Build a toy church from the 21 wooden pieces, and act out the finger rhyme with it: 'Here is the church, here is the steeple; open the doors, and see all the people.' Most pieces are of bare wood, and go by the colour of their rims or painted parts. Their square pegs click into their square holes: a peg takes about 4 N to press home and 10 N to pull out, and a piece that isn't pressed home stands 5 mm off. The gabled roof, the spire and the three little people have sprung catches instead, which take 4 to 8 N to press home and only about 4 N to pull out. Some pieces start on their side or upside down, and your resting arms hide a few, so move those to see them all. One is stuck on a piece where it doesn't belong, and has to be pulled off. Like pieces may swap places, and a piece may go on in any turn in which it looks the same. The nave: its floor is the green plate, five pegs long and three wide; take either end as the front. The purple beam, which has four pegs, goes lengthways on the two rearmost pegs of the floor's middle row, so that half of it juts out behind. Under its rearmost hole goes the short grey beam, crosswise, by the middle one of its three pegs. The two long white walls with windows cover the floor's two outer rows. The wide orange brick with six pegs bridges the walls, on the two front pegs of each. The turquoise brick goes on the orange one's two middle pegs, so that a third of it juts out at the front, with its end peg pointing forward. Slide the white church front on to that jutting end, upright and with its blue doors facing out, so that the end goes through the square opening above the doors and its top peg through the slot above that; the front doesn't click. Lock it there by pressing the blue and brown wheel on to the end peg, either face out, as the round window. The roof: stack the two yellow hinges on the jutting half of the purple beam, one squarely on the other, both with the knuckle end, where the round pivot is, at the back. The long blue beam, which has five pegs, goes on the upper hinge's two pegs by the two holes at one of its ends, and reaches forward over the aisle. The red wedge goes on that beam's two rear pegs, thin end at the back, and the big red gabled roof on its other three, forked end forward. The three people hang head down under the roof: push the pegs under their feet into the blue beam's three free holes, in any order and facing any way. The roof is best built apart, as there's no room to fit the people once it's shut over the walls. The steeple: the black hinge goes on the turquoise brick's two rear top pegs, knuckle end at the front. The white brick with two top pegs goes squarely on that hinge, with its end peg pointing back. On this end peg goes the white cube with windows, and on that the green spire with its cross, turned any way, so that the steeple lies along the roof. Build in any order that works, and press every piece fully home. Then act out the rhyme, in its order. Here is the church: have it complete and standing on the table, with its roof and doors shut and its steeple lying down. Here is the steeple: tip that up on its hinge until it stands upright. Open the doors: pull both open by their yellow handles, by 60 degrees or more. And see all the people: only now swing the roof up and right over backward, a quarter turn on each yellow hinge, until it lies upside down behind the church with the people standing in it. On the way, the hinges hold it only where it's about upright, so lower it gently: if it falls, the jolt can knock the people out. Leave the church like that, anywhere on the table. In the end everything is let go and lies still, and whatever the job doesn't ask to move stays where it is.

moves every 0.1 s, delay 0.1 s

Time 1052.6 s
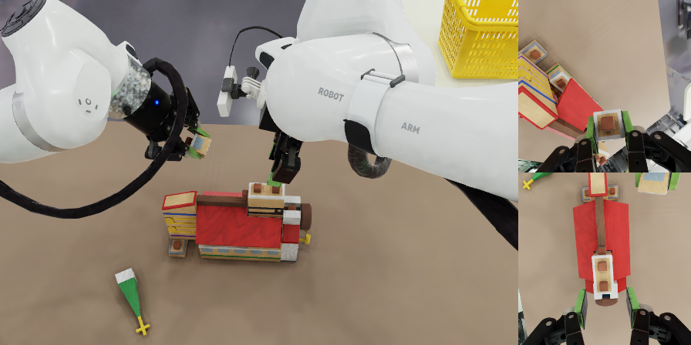C551 R508637363477597501506500600051e588554262 L475643382549585518530464588032e398554266

R498502497 L508509477487492489490
R499502497 L508510477487493489490
R499502498 L508512478486494489490
R499501498 L507512478486494489490
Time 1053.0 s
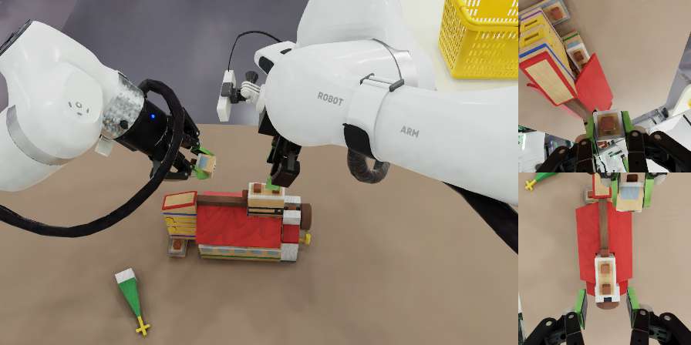C551 R508638362476597501504500600051e588554262 L478647372561579507515480597032e397554265

L504506488492496494490
R499500499 L506506490494497496490
R499500499 L508505489492497495490
L508507488492497495490
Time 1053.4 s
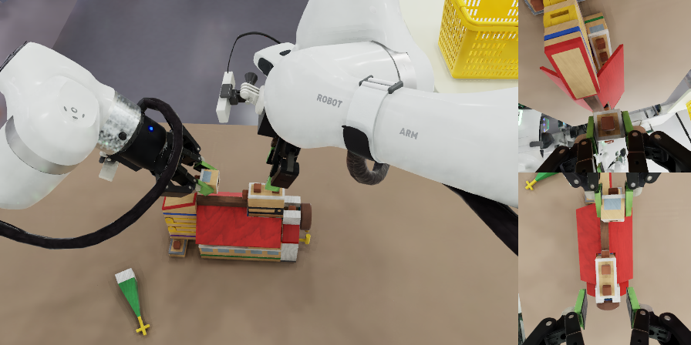C551 R508639362476597501504500600051e588554262 L480650367567575501508491599032e397554265

R500501499 L507505494496498497490
L509500496498499498490
L509501497
L507502498498499499490
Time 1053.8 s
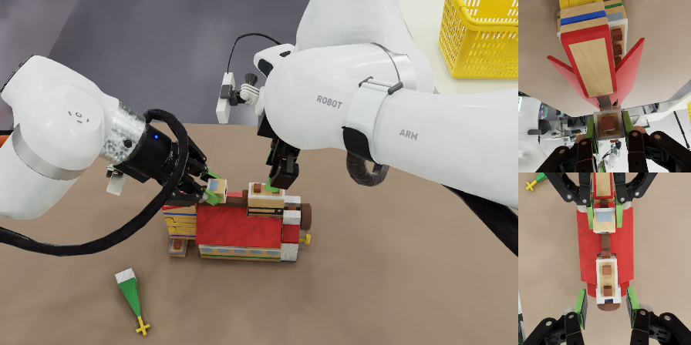C551 R507639362475597501504500600051e588554262 L484652363571571497505499600032e398554266

L506501499
L506500500
L507499500
L506500501
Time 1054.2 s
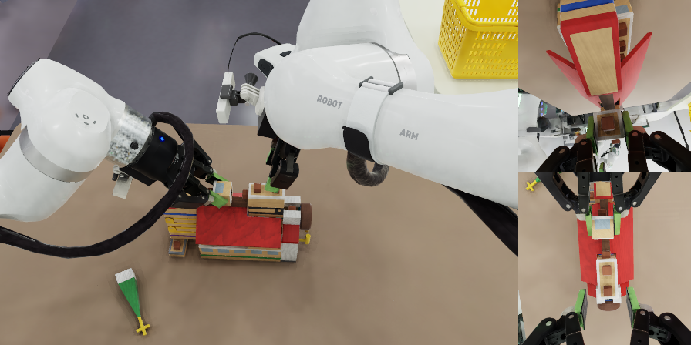C551 R507639362475597501505500600051e588554262 L487652363571570496505500600032e398554267

L503501501
hold
hold
hold
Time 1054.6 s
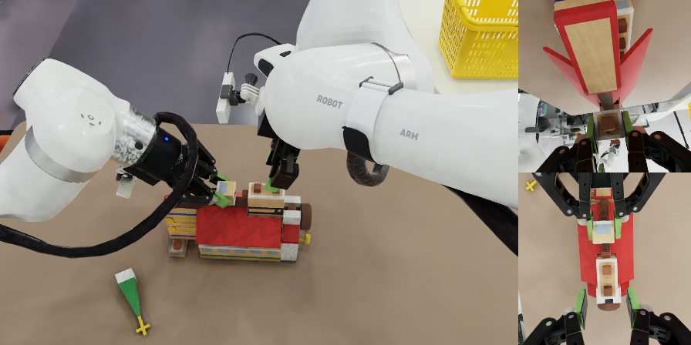C551 R507639362475597501505500600051e588554262 L488652363571570497504500600032e399554267

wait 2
R500506501
R500512502
R498519502500500501500
R496520501
R496513500
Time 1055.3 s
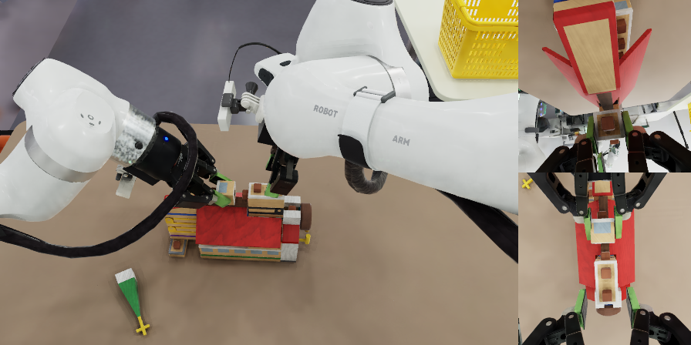C551 R507643362475597501505501600051e587554263 L488652363571570497504500600032e399554267

R496510501
R496509501
R496511501
R497509501
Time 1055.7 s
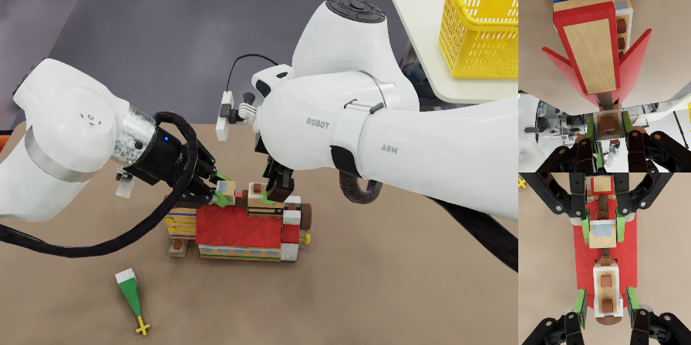C551 R506649362474597500504501600051e587555265 L488652363571570497504500600032e399554267

R498506501
R498506500
R497508500
R497508500
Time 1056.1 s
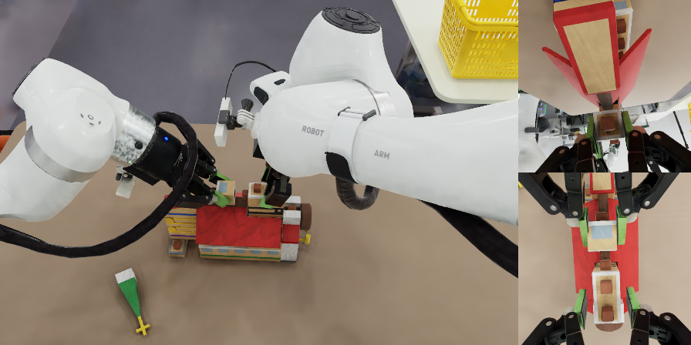C551 R505652362474597501504501600051e586555266 L488652363571570497504500600032e399554267

R498504501
hold
hold
hold
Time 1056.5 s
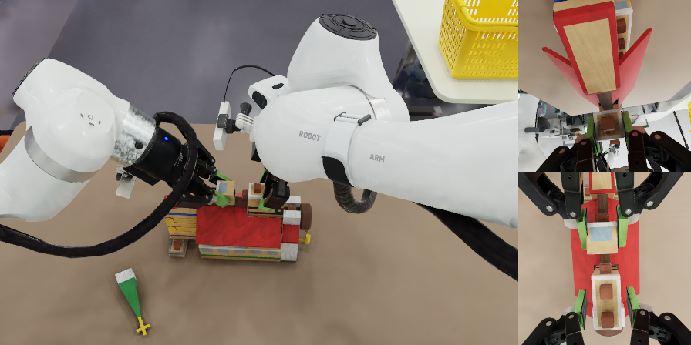C551 R505653362474597501505500600051e586555266 L488652363571570497504500600032e399554267

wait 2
R500500500500500500460
R500500500500500500460
R500500500500500500460
R500500500500500500461
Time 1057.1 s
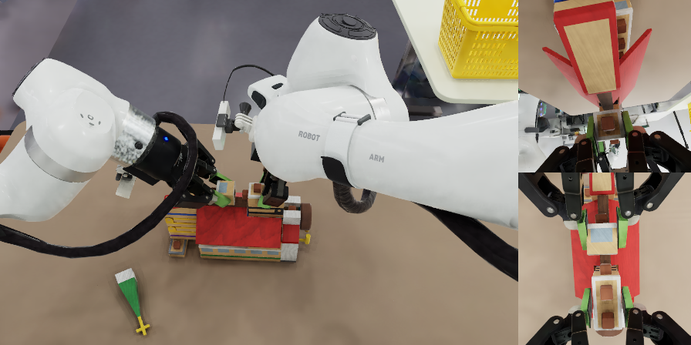C551 R505653362474597501505500600039e586555266 L488652363571570497504500600032e399554267

R500501500500500500468
R500501500500500500468
R500501500500500500468 L501502500499501501490
L502505501498501502490
L502505502
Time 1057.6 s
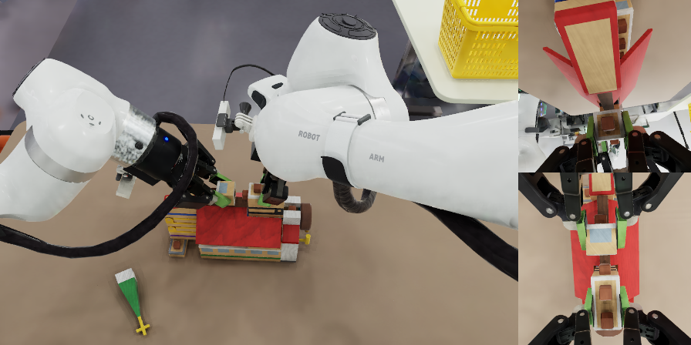C551 R505653362474597501505500600032e586555267 L488653363571570496505501600032e399554267

L504503502
L505500500
L504500500
L501500502
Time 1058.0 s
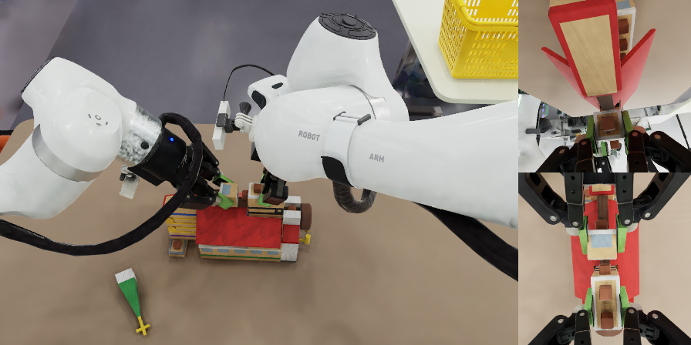C551 R505653362474597501505500600032e586555267 L489654363570571495505502600032e400555268

hold
hold
hold
hold
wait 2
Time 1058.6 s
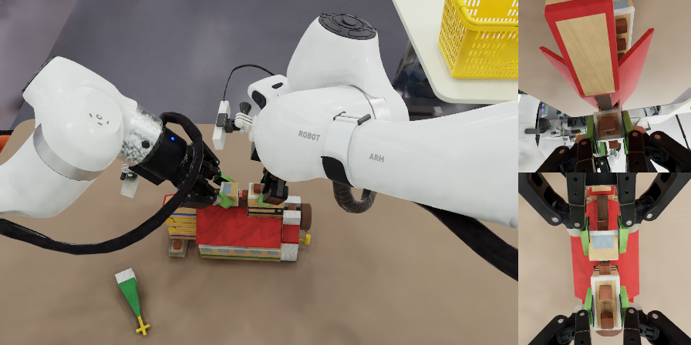C551 R505653362474597501505500600032e586555267 L489654363570571495505502600032e400555269

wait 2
L501500499
L502501499
L503501500
L502501500
L503500501
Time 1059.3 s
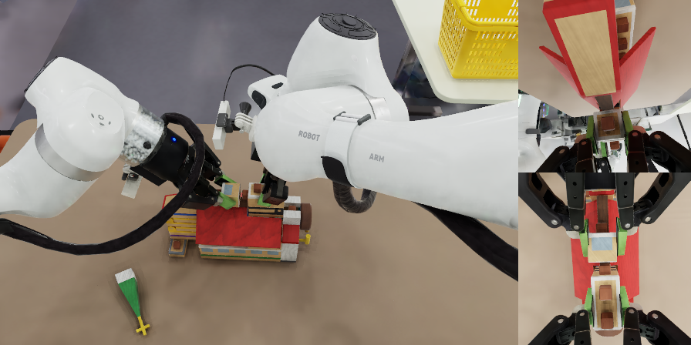C551 R505653362474597501505500600032e586555267 L490654363570571495506502600032e401555269

L504500500
L506500500
L507500500
L505500500
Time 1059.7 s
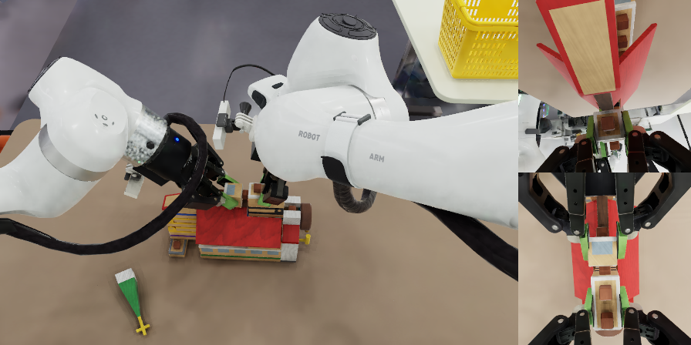C551 R505653362474597501505500600032e586555267 L491654363570571495506502600032e401555269

L505499500
L505499500
L505499500
L505499500
L505499500
L505499500
L505499500
L505499500
L505499500
L505499500
L505499500
L505499500
L502500500
L499500500
L498500500
L496500500
L495500501
L497500500
hold
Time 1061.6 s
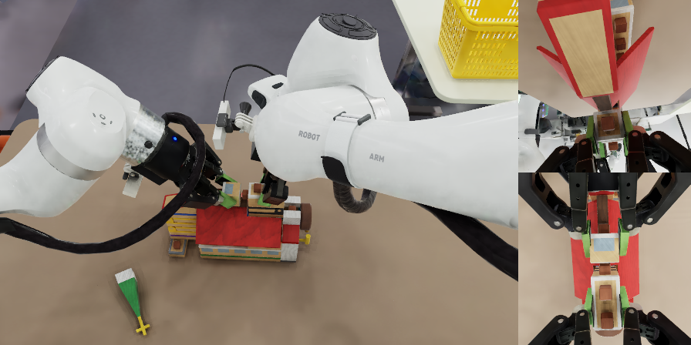C551 R505653362474597501505500600032e586555267 L490654363570571495505502600032e401555269

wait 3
L501499499
hold
L502500500
L503500500
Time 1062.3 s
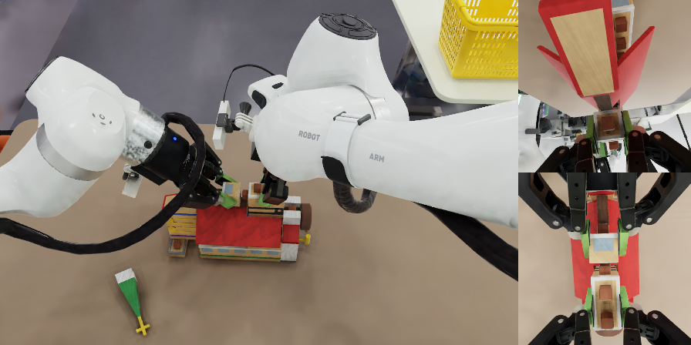C551 R505653362474597501505500600032e586555267 L490654363570571495505502600032e401555269

L504500500
L506500501
L507500501
L506500501
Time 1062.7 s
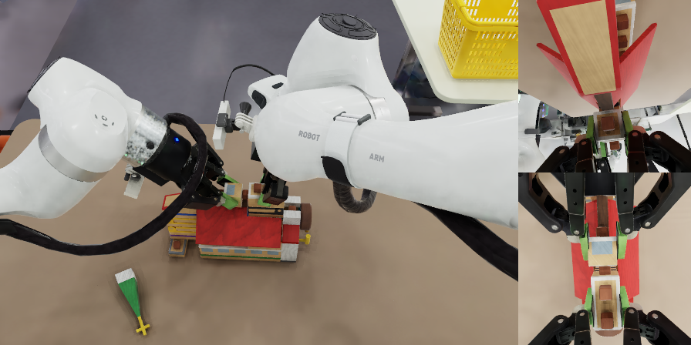C551 R505653362474597501505500600032e586555267 L491654363570571495505502600032e401555269

L505500501
L505500501
L505500501
L505500500
L505500500
L505500501
L505500501
L505500500
L505500500
L505500500
L505500500
L505500500
L502500500
L499500500
L498500500
L496500500
L495499500
L495499500
L497499499
hold
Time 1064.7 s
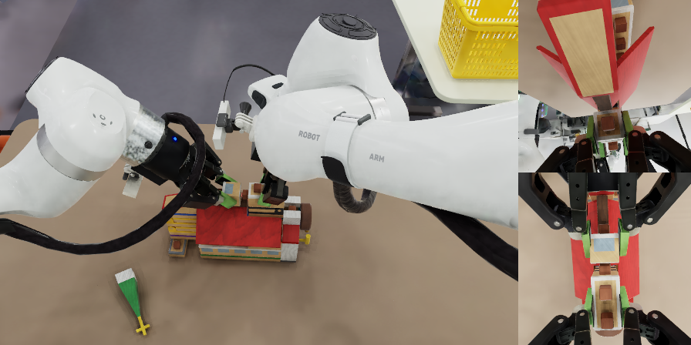C551 R505653362474597501505500600032e586555267 L490654363570571495505502600032e401555269

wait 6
L501500500
L503500501
L503500501
L502500501
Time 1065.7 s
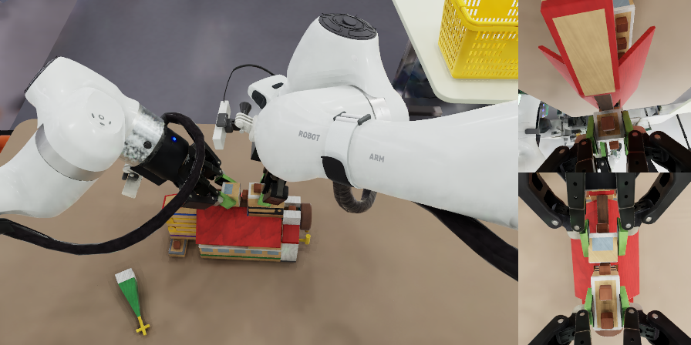C551 R505653362474597501505500600032e586555267 L490654363570571495505502600032e401555269

L501501501
L501501501
L501501501
L501501501
L501501501
hold
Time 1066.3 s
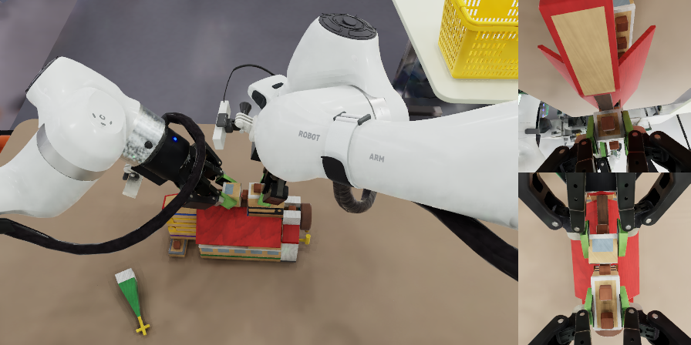C551 R505653362474597501505500600032e586555267 L491654363570571495505502600032e401555269

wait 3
L501500501
L502499501
L503499501
L503500500
L504500500
L506500500
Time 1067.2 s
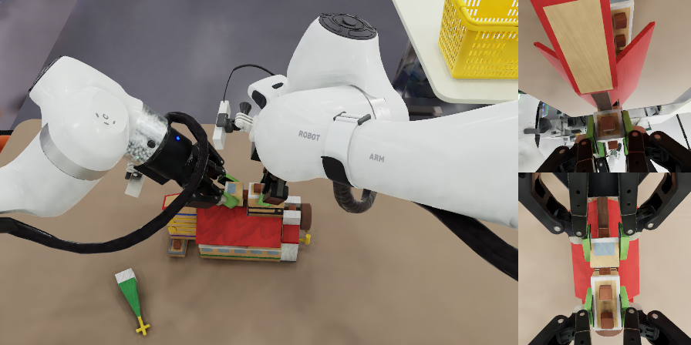C551 R505653362474597501505500600032e586555267 L492654363570571495505502600032e401555270

L504500500
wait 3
L504500500
L508500500500500501490
L510500500
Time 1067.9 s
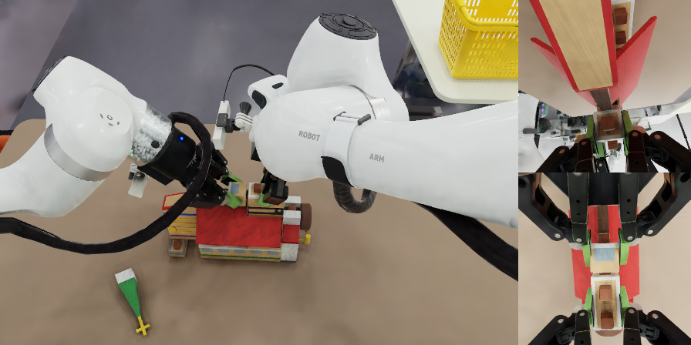C551 R505653362474597501505500600032e586555267 L493654363570571495505502600032e402555270

L509500500
L508500499
L509500499
L508500499
R498500499 L508500499
R498500499 L508500499
R498500499 L508500499
R498500499 L505500499
R497500499 L502500499
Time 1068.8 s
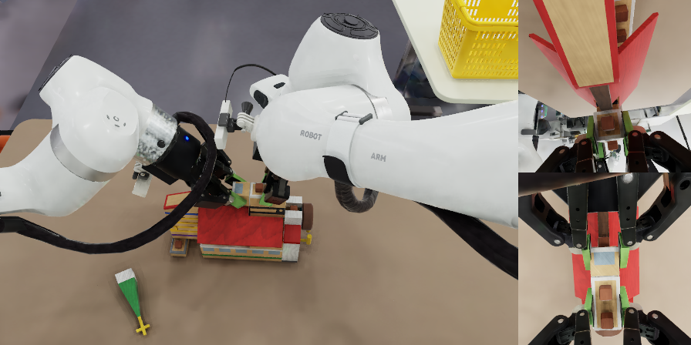C551 R505653363474597501505500600032e586555266 L495654363569572495505502600032e403555270

R497500499 L499500499
R497500499 L496500499
R497500499 L496500499
R497500499 L497500499
R498500499 L497500499
R498500499 L497500499
R498500499 L497500499
R498500499 L497500499
R498500499 L497500499
R498500499 L497500499
L498501499
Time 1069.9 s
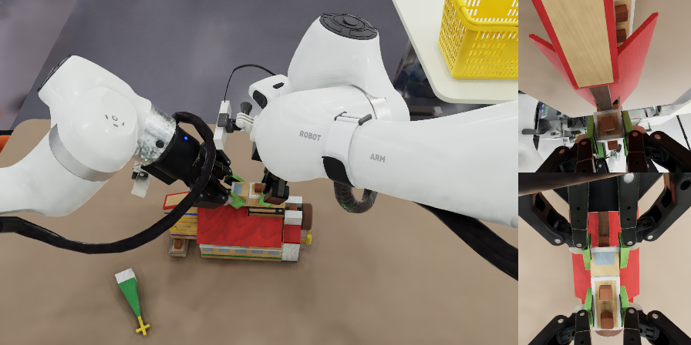C551 R505653362474597501505500600032e586555266 L494654363569572495505502600032e402555270

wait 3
L503500500
L507500500
L509500500499500501490
L511500500
L512500500
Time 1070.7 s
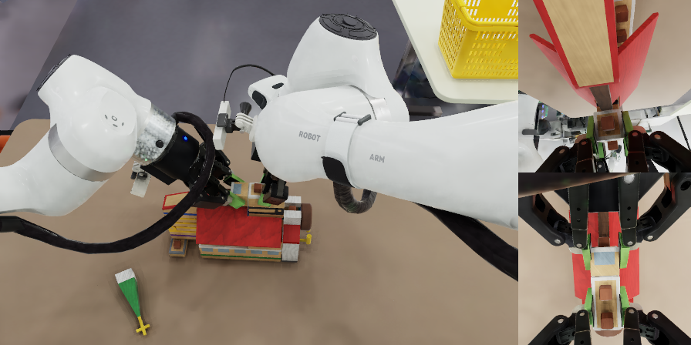C551 R505653362474597501505500600032e586555266 L494654363569572495505502600032e402555270

L513500500
L513500500
L513500500
L513500500
L513500500
L510500500
L507500500
L504500500
L501500500
L498500500
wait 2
